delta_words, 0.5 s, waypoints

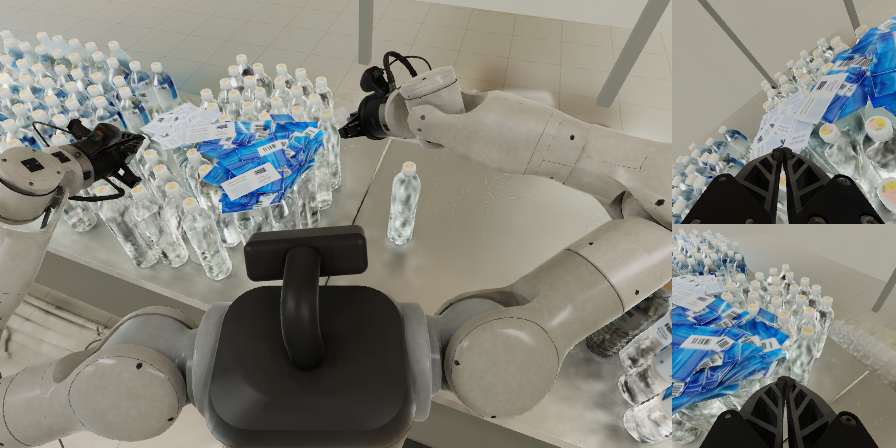R 15 506 668, -48 56 67, 81 -1 59, 0. L -402 510 637, 26 40 88, 67 58 -46, 0. Camera 844, -2 77 63, 100 3 0

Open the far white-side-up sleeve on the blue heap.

R left 162 down 20 away 20 tipaway 4 cw 5 tipleft 3 open 1 L right 31 down 8 away 60 tipnear 9 cw 10 tipleft 27
